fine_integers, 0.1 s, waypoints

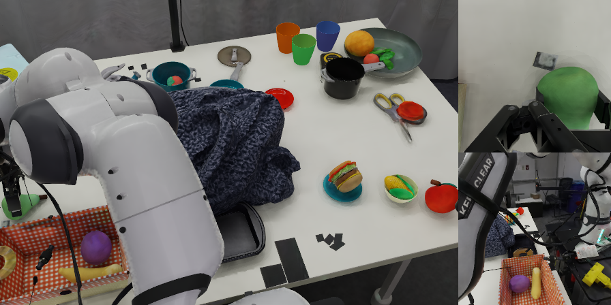R 594 365 31, -14 17 -98, 98 15 -12, 53. Camera -175 33 965, 64 -17 -75, -25 -97 0
59361,36484,3065,-19196,-22012,-483,5301

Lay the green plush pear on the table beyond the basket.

59073,36497,2975,-19098,-21922,-340,7501
